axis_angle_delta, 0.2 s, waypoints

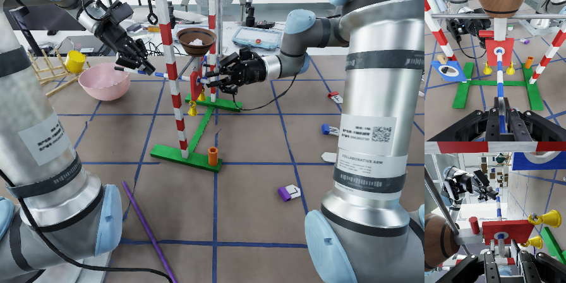R 478 16 200, -32 95 0, -1 0 -100, 31. L 514 205 213, -19 -68 -71, -96 26 0, 11. Camera -133 -7 579, 68 2 -73, 2 -100 -2

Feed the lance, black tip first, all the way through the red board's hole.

right position: 0.0 0.0 0.0; gripper: 3.2
left position: 0.1 0.4 -0.1; rotation: 0.17 0.48 0.86 0.1; gripper: 0.0
